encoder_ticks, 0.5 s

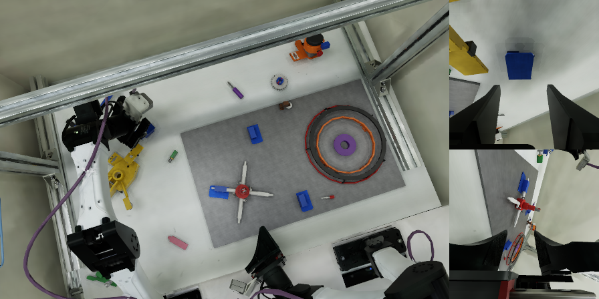R joints 95 99 44 -10 63 -28, 132 -12 84, 88 27 -40, 37 16 91, 63. L joints 1 139 124 -55 32 57, 537 252 71, 32 -53 -79, 88 48 3, 59. Camera 233 70 956, 18 -5 -98, -28 -96 0
3134,3176,2550,1929,2769,1724,63,2055,3634,3462,1426,2411,2700,59

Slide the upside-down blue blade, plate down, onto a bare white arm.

3134,3176,2550,1929,2769,1724,64,2055,3643,3458,1432,2443,2709,58
